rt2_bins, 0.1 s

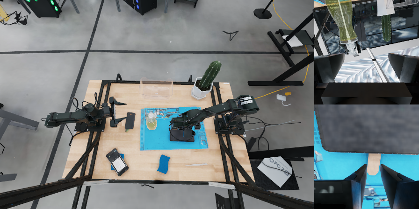R -21 -162 58, 5 2 -100, -3 100 2, 19. L 35 220 192, 16 -99 0, 97 15 16, 80. Camera -247 24 929, 41 0 -91, 2 -100 1

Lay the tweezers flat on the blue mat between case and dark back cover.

0 119 124 129 128 127 142 197 128 128 128 128 128 128 0
